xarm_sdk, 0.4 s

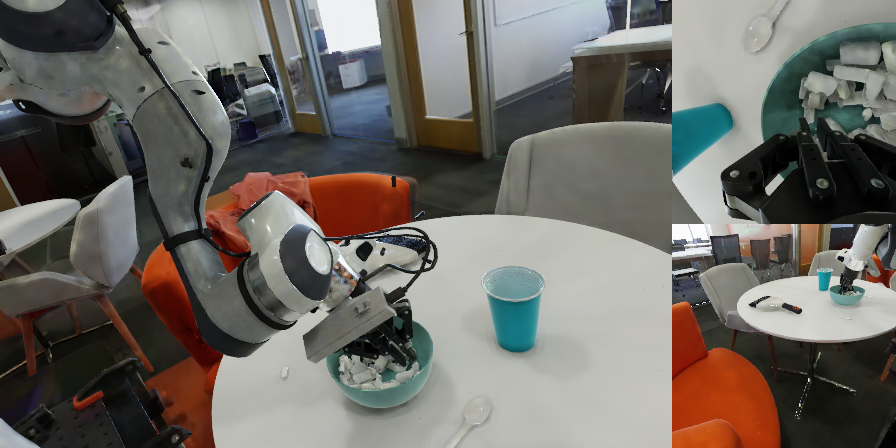R 541 -198 42, 36 -29 -89, -64 61 -46, 15. Camera 177 -604 535, 54 74 -40, 73 -65 -22
arm.set_servo_cartesian([541.3, -198.5, 42.1, -152.6, 2.0, -132.6])
arm.set_gripper_position(147)

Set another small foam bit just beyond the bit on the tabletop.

arm.set_servo_cartesian([547.0, -205.5, 25.6, -152.4, 0.9, -132.7])
